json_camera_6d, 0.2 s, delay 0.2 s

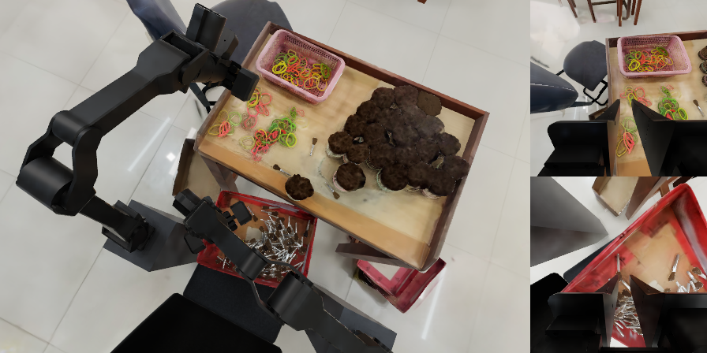R -127 159 860, 2 26 97, 85 -51 12, 16. L -82 -256 696, 32 -29 90, 84 53 -13, 17. Camera 921, 1 -24 -97
{"right": {"position": [-0.127, 0.159, 0.860], "rotation": [-0.526, -0.819, 0.230, 0.850, -0.512, 0.123], "gripper": 0.016}, "left": {"position": [-0.082, -0.256, 0.696], "rotation": [0.438, -0.800, -0.411, 0.841, 0.526, -0.128], "gripper": 0.017}}

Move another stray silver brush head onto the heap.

{"right": {"position": [-0.135, 0.158, 0.864], "rotation": [-0.531, -0.815, 0.232, 0.847, -0.517, 0.123], "gripper": 0.016}, "left": {"position": [-0.082, -0.256, 0.696], "rotation": [0.438, -0.800, -0.410, 0.841, 0.526, -0.126], "gripper": 0.017}}
